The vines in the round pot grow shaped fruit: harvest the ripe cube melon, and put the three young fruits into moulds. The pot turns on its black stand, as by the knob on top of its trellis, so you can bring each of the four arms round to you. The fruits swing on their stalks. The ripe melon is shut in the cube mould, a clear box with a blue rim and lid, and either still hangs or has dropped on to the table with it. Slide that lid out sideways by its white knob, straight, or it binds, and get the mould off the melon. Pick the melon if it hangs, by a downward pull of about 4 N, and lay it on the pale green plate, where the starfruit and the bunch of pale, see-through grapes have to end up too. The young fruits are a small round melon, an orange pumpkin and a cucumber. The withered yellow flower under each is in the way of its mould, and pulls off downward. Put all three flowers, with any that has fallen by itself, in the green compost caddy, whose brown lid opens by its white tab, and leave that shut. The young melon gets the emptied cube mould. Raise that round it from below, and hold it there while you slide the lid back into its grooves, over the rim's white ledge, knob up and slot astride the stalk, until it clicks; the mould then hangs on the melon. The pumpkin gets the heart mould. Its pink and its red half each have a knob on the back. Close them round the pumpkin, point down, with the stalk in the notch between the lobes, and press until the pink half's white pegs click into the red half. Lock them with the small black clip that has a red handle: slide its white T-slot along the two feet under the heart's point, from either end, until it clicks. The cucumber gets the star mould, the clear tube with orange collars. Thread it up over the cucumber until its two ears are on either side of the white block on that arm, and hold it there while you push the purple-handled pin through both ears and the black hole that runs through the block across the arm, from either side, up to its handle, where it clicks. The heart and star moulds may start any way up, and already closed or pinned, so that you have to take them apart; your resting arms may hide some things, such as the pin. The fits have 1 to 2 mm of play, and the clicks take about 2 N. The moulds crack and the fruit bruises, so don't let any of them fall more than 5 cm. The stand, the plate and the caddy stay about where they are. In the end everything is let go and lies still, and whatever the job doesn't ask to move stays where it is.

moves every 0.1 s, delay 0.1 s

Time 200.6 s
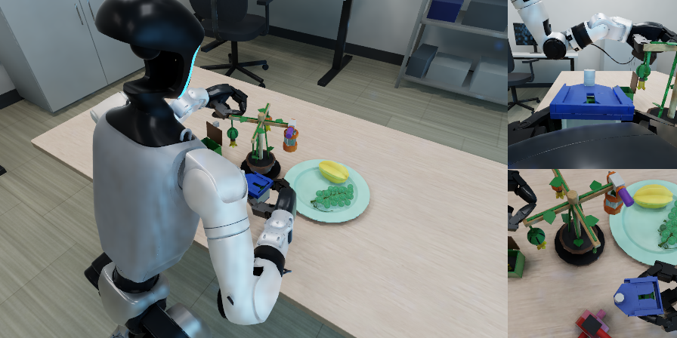C543 R500645386423497563563498577047e496625308 L488630446578534447559489580000e427629410

L494502492499497500500
L494502492499497501500
L494502492499496501500
L495502492500497501500
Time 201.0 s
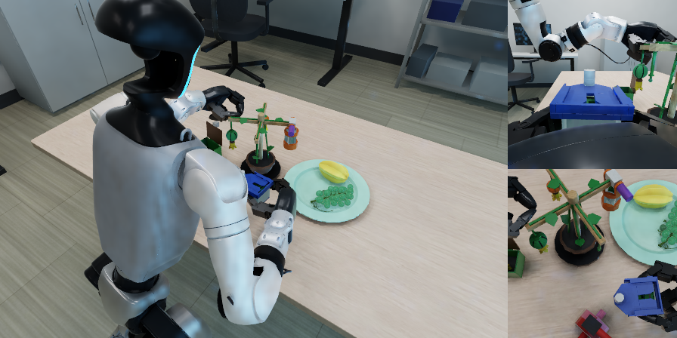C543 R500645386423497563563498577047e496625308 L487630444580534450556489582000e426631407

L496503491499497501500
L496503491
L496503490499498501500
L496503490500498501500
